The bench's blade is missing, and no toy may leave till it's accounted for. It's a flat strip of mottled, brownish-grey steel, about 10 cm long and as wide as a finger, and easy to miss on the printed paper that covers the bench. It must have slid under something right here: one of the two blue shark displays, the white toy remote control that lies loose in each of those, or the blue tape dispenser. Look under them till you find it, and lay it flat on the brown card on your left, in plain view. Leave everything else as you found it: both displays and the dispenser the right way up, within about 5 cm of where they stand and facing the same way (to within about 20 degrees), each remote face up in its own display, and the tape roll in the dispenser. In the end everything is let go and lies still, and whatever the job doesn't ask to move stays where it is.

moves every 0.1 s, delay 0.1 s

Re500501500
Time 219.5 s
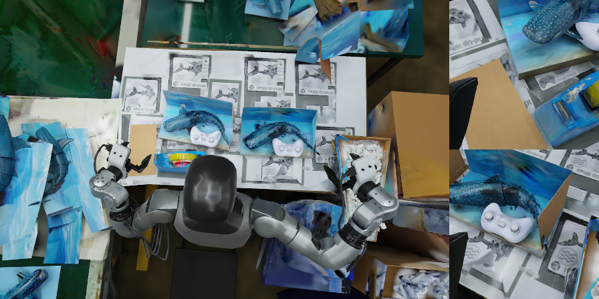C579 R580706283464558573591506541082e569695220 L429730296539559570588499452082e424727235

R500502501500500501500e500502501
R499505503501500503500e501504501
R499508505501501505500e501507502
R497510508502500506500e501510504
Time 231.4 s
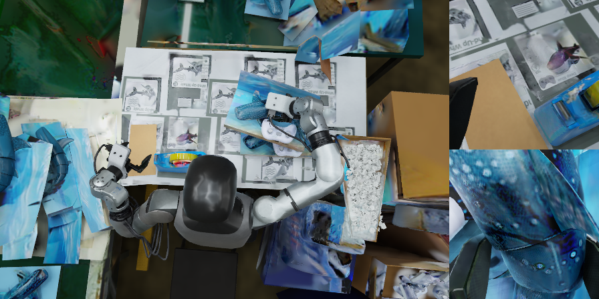C579 R538728329457586527525483595050e564680272 L429730296539559570588499452082e424728235

R457500504500497500490
R447501504499497500490
R441501504499497500490
R441501505499498500490
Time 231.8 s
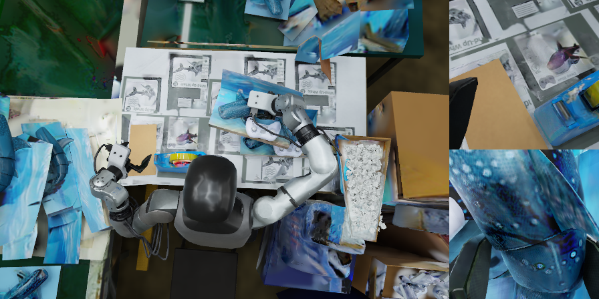C579 R520728330456586524521483596050e557679279 L429730296539559570588499452082e424728235

R440501505500498500490
R441500507500498500490
R443498510501499500490
R443497511501499500490
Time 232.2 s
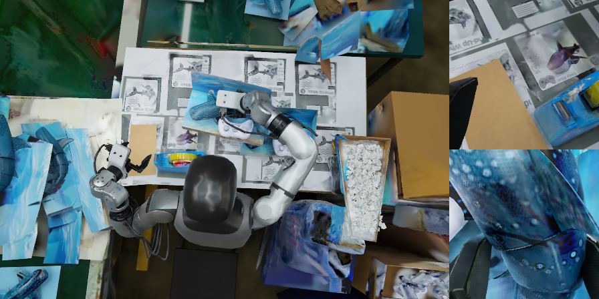C579 R496729331455587521514484598050e543680288 L429730296539559570588499452082e424728235

R447505511501500500490
R451514511501500500490
R471531511
R487544511
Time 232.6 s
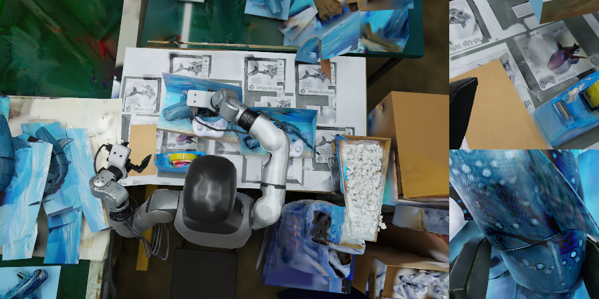C579 R478733332453587518511486598050e529683292 L429730296539559570588499452082e424728235

R501553510503502498490
R502556507503501498490
R502551506504500498490
R503546507504500498490
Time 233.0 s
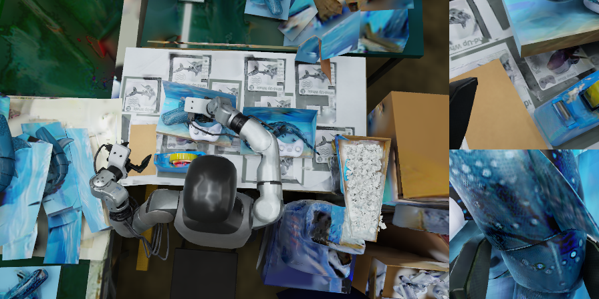C579 R475752332453586518514487598050e523695293 L429730296539559570588499452082e424728235

R503533507504499498490
R504524506503499498490
R505517505503499498490
R504516503502498498490
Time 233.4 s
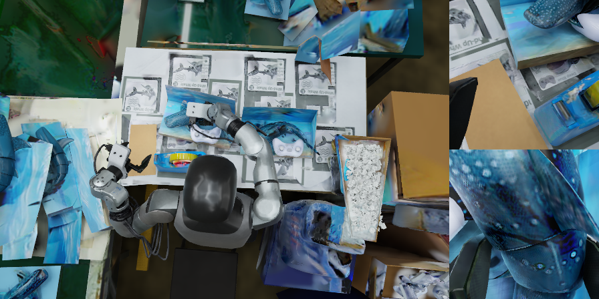C579 R475763334453586521515485598050e520703291 L429730296539559570588499452082e424728235

R503511501501498497490
R503506501501498497490
R504503501502498497515
R503503500501498497516
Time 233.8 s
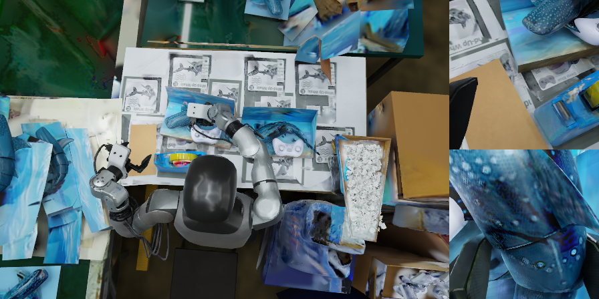C579 R475766334453586521515485598051e518706290 L429730296539559570588499452082e424728235

R502504499501498497513
R503505498501498497500
R504504499
R502503498
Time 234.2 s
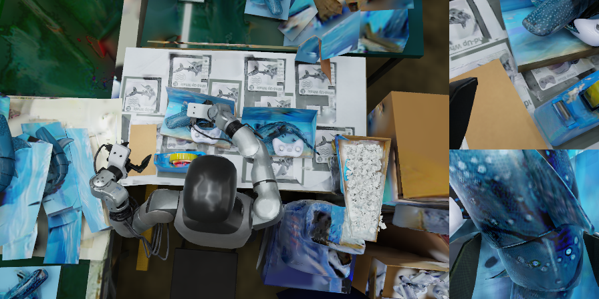C579 R475766335453586522514483598064e518706290 L429730296539559570588499452082e424728235

R501503499
R501502499
hold
hold
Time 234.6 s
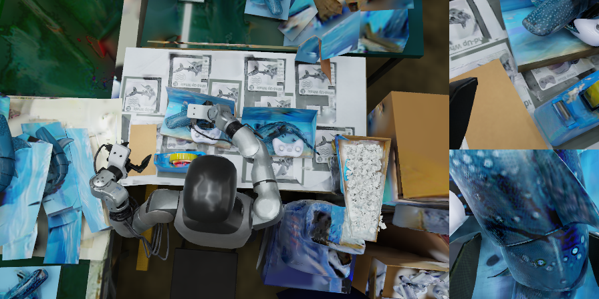C579 R475766334454586521513483598064e518706290 L429730296539559570588499452082e424728235

hold
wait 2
R505491498
R510482496
R510471489
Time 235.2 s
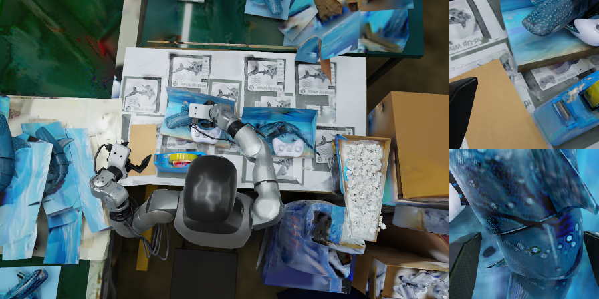C579 R478765335455587522513482597064e521704291 L429730296539559570588499452082e424728235

R509466485
R505465472492496501500
R502466462487494501500
R499467455482493500500
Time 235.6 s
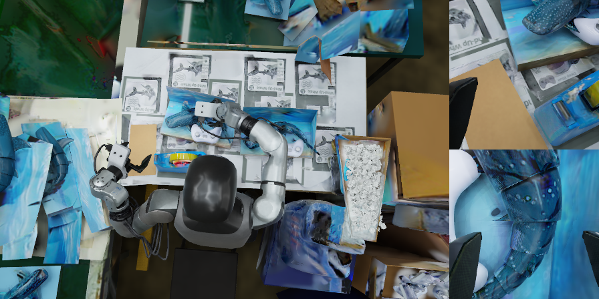C579 R484752329456588517511486598064e532693293 L429730296539559570588499452082e424728235

R498469452480493499500
R497475457482493500500
R498479465485495500500
R497487479491497501500
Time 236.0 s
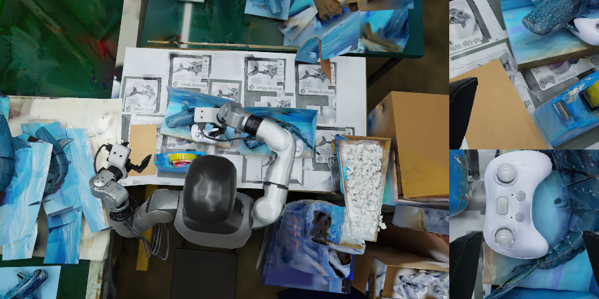C579 R485744317458591498505504600064e535686292 L429730296539559570588499452082e424728235

R496491490495498501500
R496495496
R496495499
R496496500
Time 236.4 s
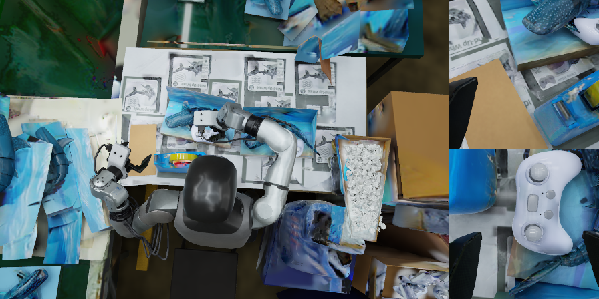C579 R485742313459591491502511599064e536685292 L429730296539559570588499452082e424728235

R496496500
R496496500
R498497500
hold
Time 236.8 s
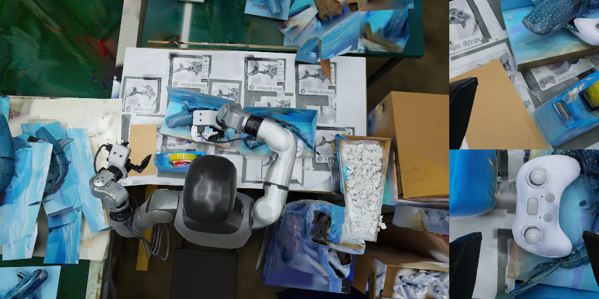C579 R484741313458590491502511599064e535685292 L429730296539559570588499452082e424728235

hold
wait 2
R499513501
R498526502500501500500
R496539503
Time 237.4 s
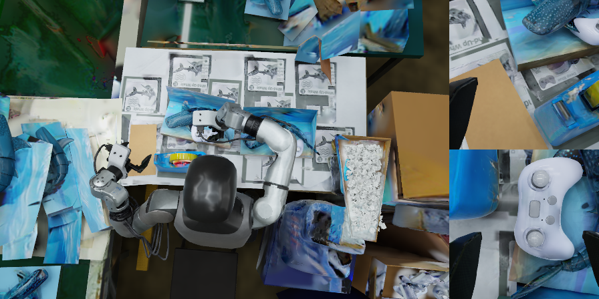C579 R484743312457590490502512599064e535686292 L429730296539559570588499452082e424728235

R497544505502501500500
R495540505
R494534504
R492530503
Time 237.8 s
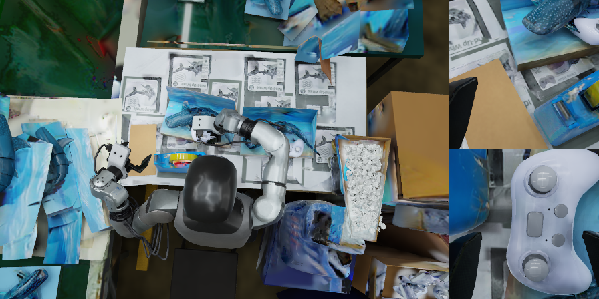C579 R481757312456589490503513599064e532696293 L429730296539559570588499452082e424728235

R492528502
R496518502
R500509502
R503504501501500498492
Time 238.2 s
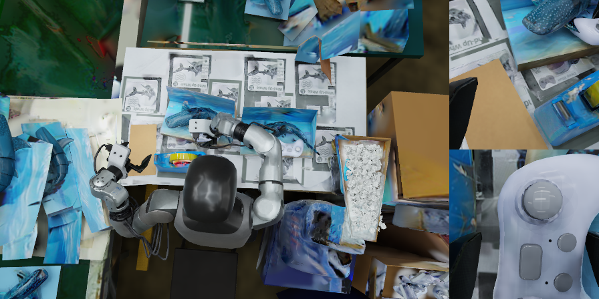C579 R478765313455589491504511599064e528701292 L429730296539559570588499452082e424728235

R502504499501499498492
R502504499501499499484
R502503499501499499484
R501502498500499499484
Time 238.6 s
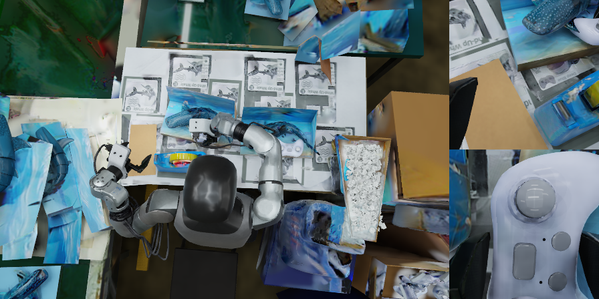C579 R478765313456589492504511599053e527701292 L429730296539559570588499452082e424728235

R502502499500500499492
R502502499500500499492
R502502499500500499492
R502502500
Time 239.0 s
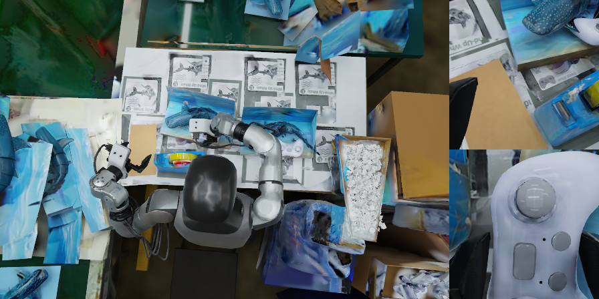C579 R478765313456589492503510599053e528701292 L429730296539559570588499452082e424728235

R502502500
R502502500
R502502500
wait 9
R501491498
R501481496
R499467495
R494457497
R492449502499500504490
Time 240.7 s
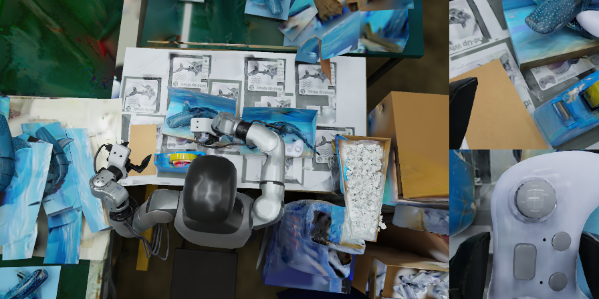C579 R481760313460591494505509600053e529696293 L429730296539559570588499452082e424728235

R493446507500500503490
R495457523507504503490
R496469535514507502490
R497481539516508502490
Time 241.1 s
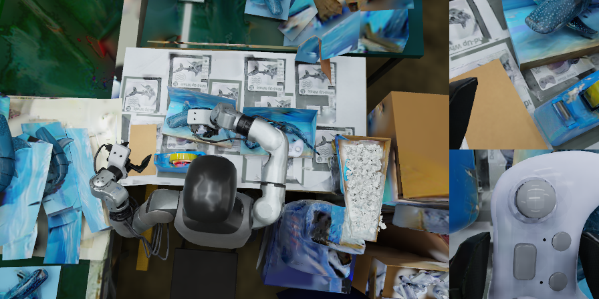C579 R480745317460592499506504600053e530687293 L429730296539559570588499452082e424728235

R498484539515507502490
R496489524509503502490
R495490513505501503490
R495492505503500502490
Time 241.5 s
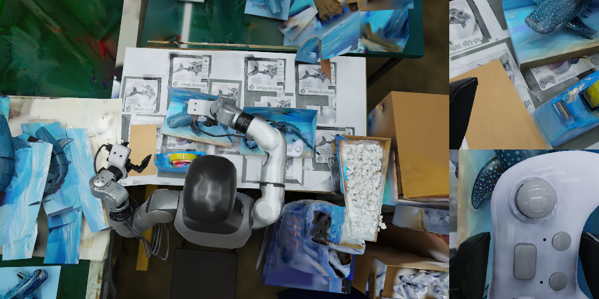C579 R481743327461591514513491599053e528687293 L429730296539559570588499452082e424728235

R495492504502499503490
R495492503502499503490
R495492502
R496494502
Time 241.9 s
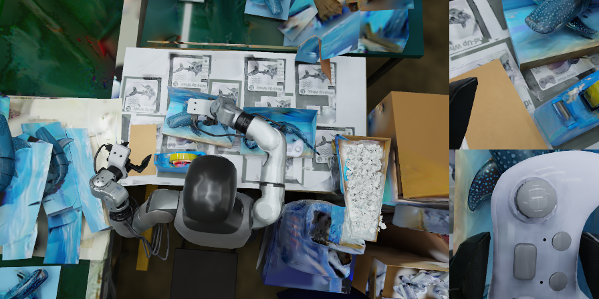C579 R480742328460590515513489599053e528686293 L429730296539559570588499452082e424728235

R497496501
R498498500
R499498500
hold
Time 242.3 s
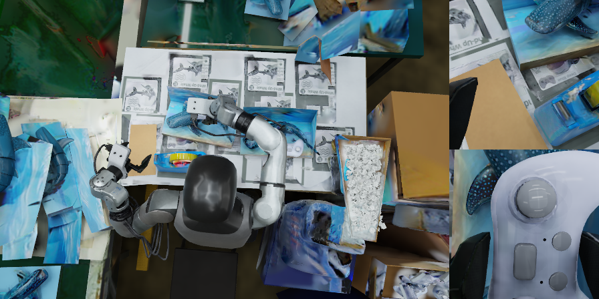C579 R480741328459590516513489599053e528686293 L429730296539559570588499452082e424728235

hold
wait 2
R499502489495499500490
R498504478491497500490
R497509463485494500490
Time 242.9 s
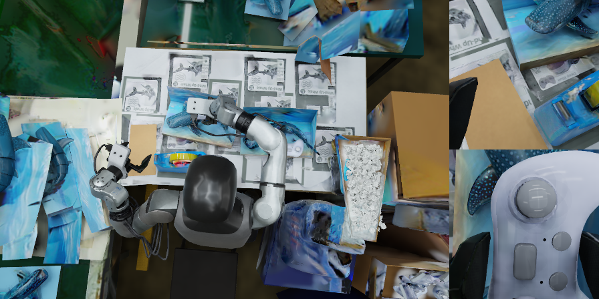C579 R480741327458590514512490599053e529686293 L429730296539559570588499452082e424728235

R496512454481492501490
R497525461485493501490
R498536470490496501490
R498543484495498500490
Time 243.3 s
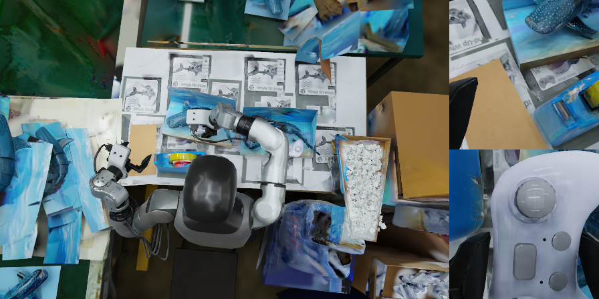C579 R479747314457590495505508600053e530689293 L429730296539559570588499452082e424728235

R499544493
R499536499
R503528505
R502521504
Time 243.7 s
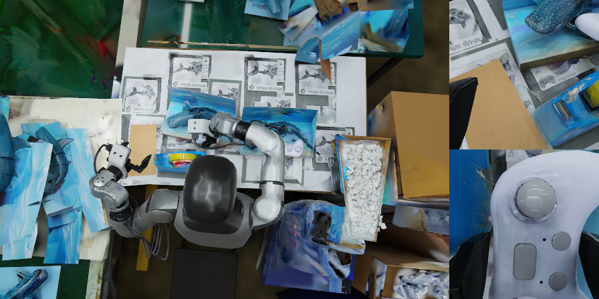C579 R478760311457590490503512599053e529697293 L429730296539559570588499452082e424728235

R502518504
R502512502
R502507501
R502504499500500500514
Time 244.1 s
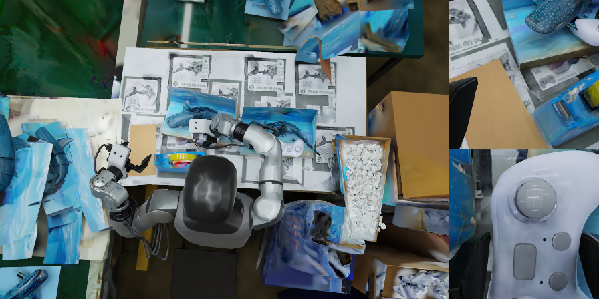C579 R478765312457590492504511599053e528701292 L429730296539559570588499452082e424728235

R501503498500499500512
R501503497500499499508
R501503497
R502503498
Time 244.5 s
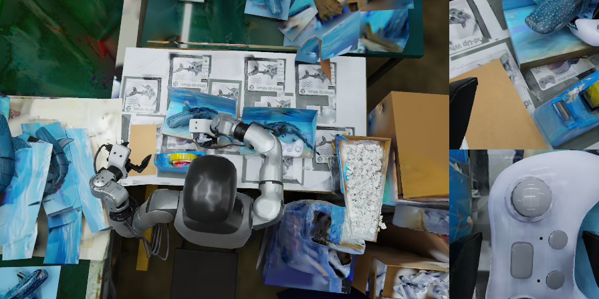C579 R478765313456590492504510599064e528701292 L429730296539559570588499452082e424728235

R501502498
R500501498
hold
hold
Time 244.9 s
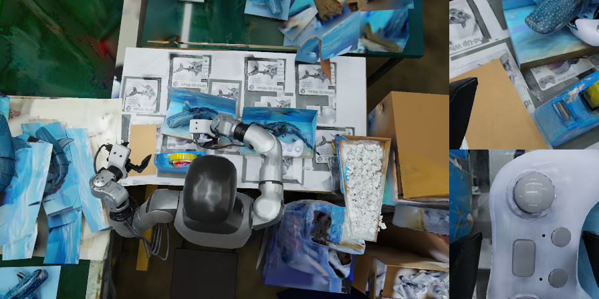C579 R479765312457590492504510599064e528701292 L429730296539559570588499452082e424728235

hold
hold
R505490501
R510479502
R513466501
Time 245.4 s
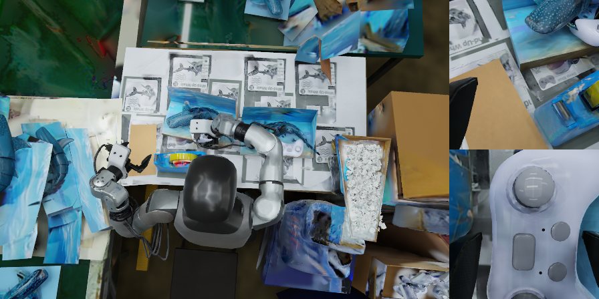C579 R480764313458590493504509599064e529699292 L429730296539559570588499452082e424728235

R512459498
R500454488
R488451479
R474457467499500503510
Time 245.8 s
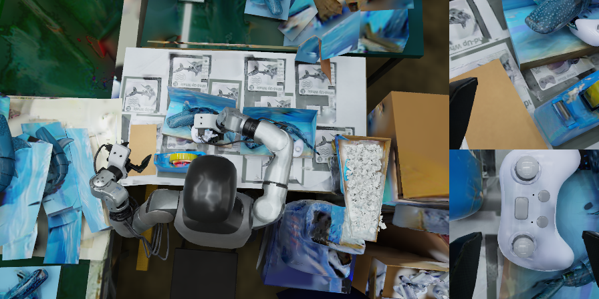C579 R483747311458591493503509600064e534689293 L429730296539559570588499452082e424728235

R468464461501500505510
R464477455503500507511
R462485454505499508506
R467491460504499507506
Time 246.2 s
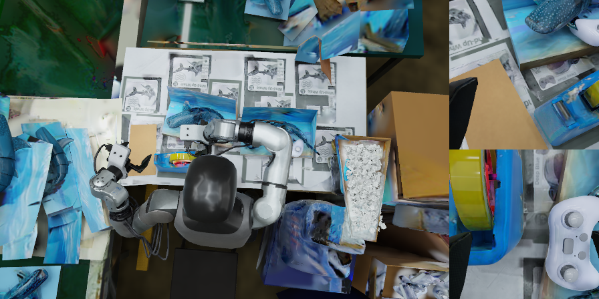C579 R471739297453588498502504600078e531686293 L429730296539559570588499452082e424728235

R473493468503500506500
R485494483501501504500
R493495492
R497496498
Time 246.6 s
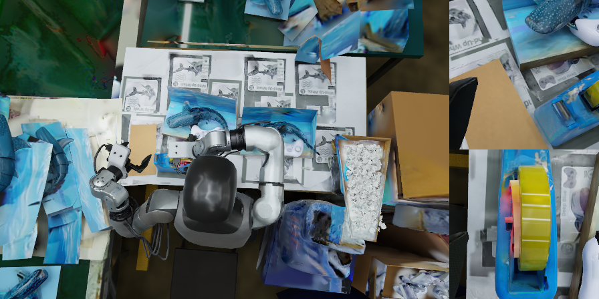C579 R465738290450586500501501600081e527687293 L429730296539559570588499452082e424728235

R497497499
R497497499
R498497499
R498498499
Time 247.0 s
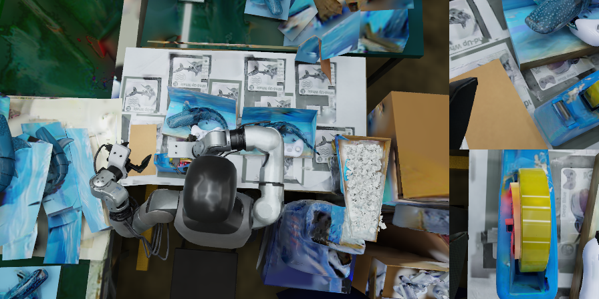C579 R464738289449586500501501600081e527687293 L429730296539559570588499452082e424728235

hold
hold
hold
R500513500500500498500
R499526501500500497500
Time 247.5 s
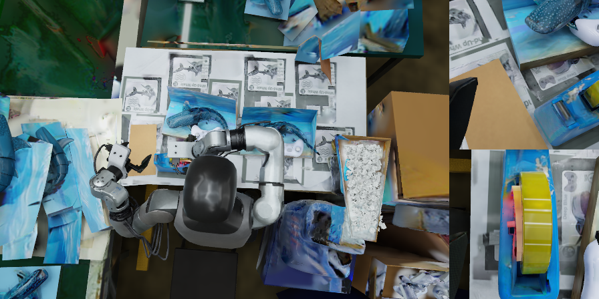C579 R464738288449586499501502600081e526689293 L429730296539559570588499452082e424728235

R498539503501500495500
R497544506502500494500
R495540506503500495500
R494535507503501497500
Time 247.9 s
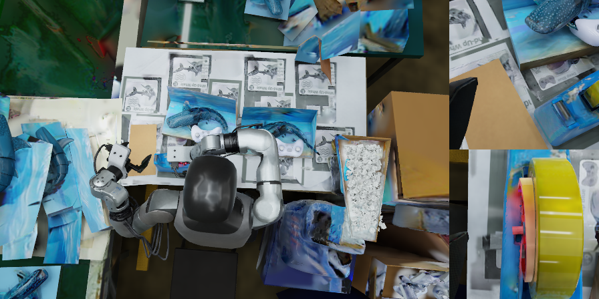C579 R462750287453588497500503600081e523695293 L429730296539559570588499452082e424728235

R491530507
R490528506
R494518506
R499509505
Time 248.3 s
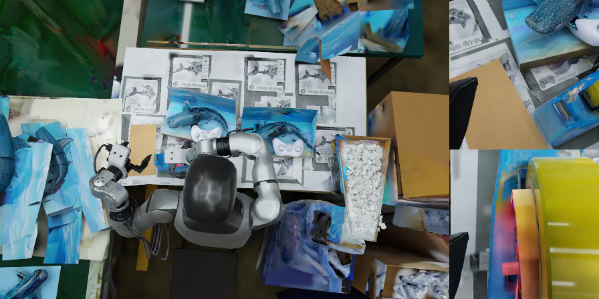C579 R458759289453588498502503600082e518700291 L429730296539559570588499452082e424728235

R501508504502500499460
R501507503502500499460
R500500500500500500460
R500500500500500500460
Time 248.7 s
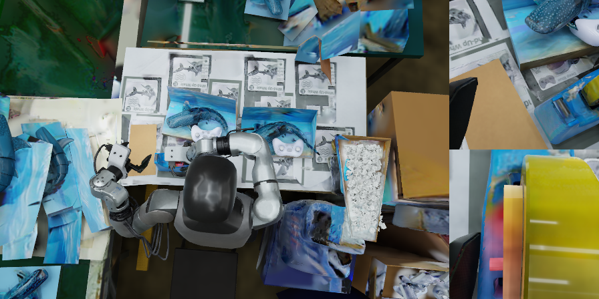C579 R459759290453588499502502600064e518700291 L429730296539559570588499452082e424728235

R500500496499499500460
R499501496500499500460
R499501498
R499501498
R499501498
R499501498
hold
R501492499
R501483499
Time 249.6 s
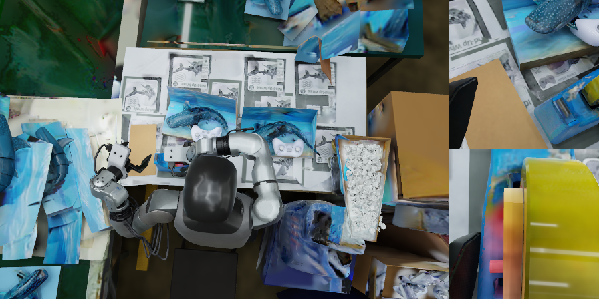C579 R459759290454589499502502600064e518700292 L429730296539559570588499452082e424728235

R510476496
R515471498
R531478498
R541486493
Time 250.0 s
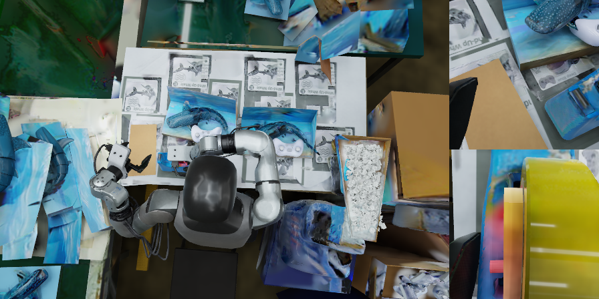C579 R466753289455589499503503600064e526697292 L429730296539559570588499452082e424728235

R547491491500498502490
R548493489500497502490
R547493491501497503490
R545494492502497503490
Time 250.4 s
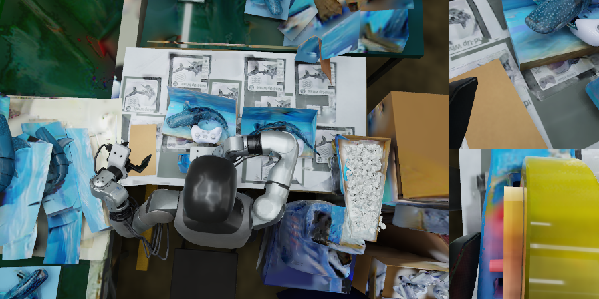C579 R483752287456590498505505600064e541695290 L429730296539559570588499452082e424728235

R537494494503497503490
R531495494502496503490
R515496496502496502490
R504497499502497502490
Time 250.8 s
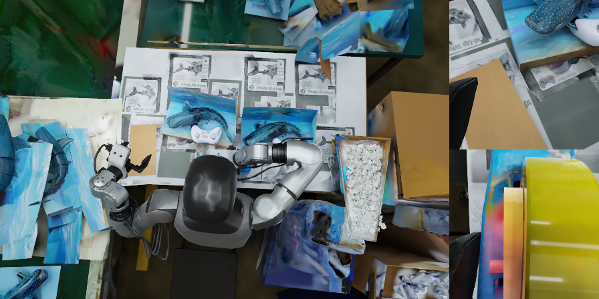C579 R499751285455589498505505600064e556693283 L429730296539559570588499452082e424728235

R497497501502498502490
R498497502
R499497502
R499497502
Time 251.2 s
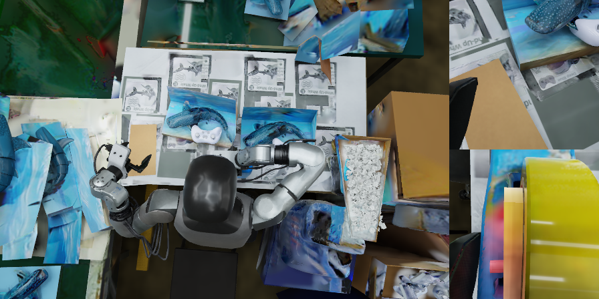C579 R498751284454589497503504600064e558693282 L429730296539559570588499452082e424728235

R499498502
R499498502
R500499502
hold
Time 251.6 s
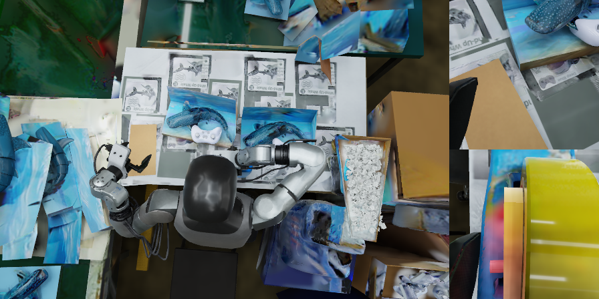C579 R498751285453588498503503600064e558692282 L429730296539559570588499452082e424728235

hold
hold
hold
R489500501
R477500502
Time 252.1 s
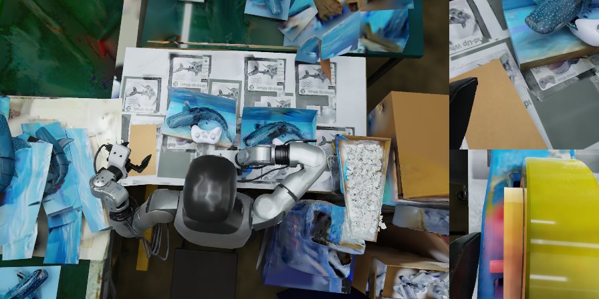C579 R498751285453588499502503600064e556693282 L429730296539559570588499452082e424728235

R463500504
R456500507
R451500509499503499490
R450500511500504499490
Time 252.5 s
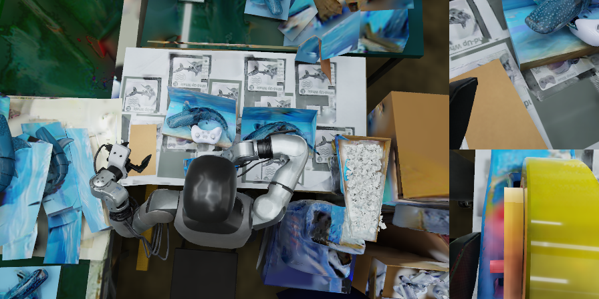C579 R484751284453588496498503600064e544695289 L429730296539559570588499452082e424728235

R451501511500504499490
R451501511500504499490
R460507512500504499490
R469513511500504500490
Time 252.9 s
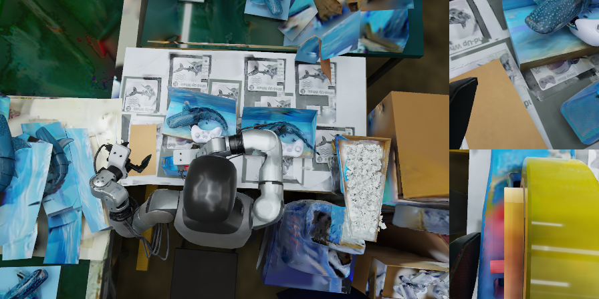C579 R465752286454589497498502600064e526696293 L429730296539559570588499452082e424728235

R483516509
R489514509
R496512506
R497512503
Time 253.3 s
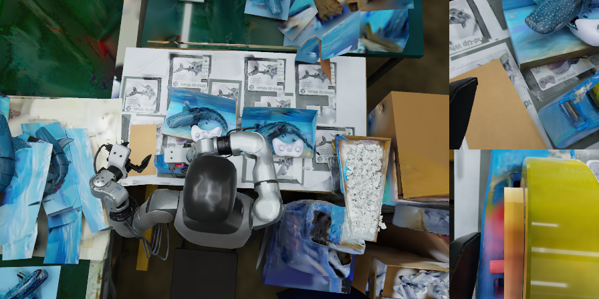C579 R459758289454589499502502600064e518699292 L429730296539559570588499452082e424728235

R498507502
R498502501
R498500501500500500519
R498500501500500500519
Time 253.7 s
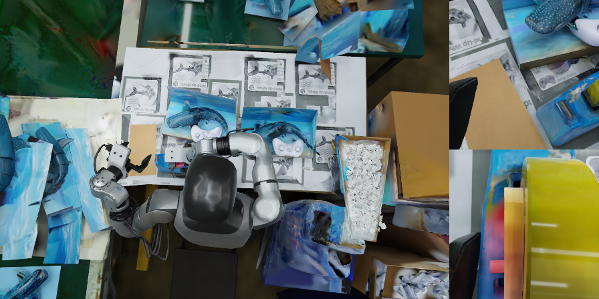C579 R459759289454589499502502600065e518700291 L429730296539559570588499452082e424728235

R499500501500500500516
R503503500
R502502500
R502502500
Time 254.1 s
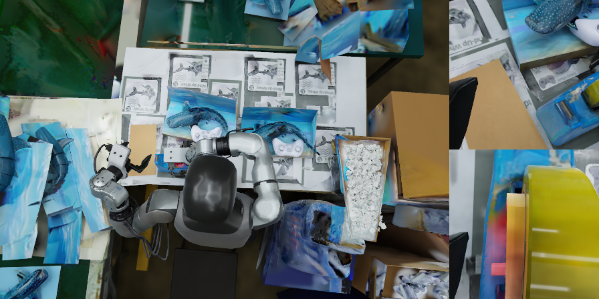C579 R458759289453588499501502600081e518700291 L429730296539559570588499452082e424728235

R501502499
hold
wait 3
R506491499
R511481499
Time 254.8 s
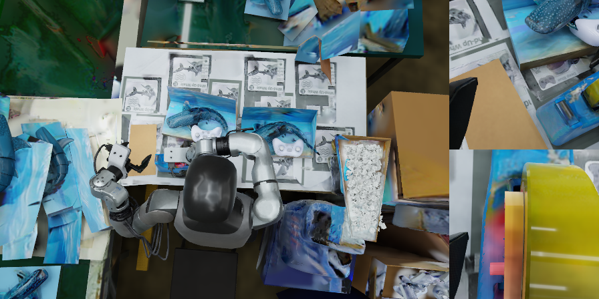C579 R459759290454589499502502600081e519699292 L429730296539559570588499452082e424728235

R520469498
R524464495
R537465493
R545468491
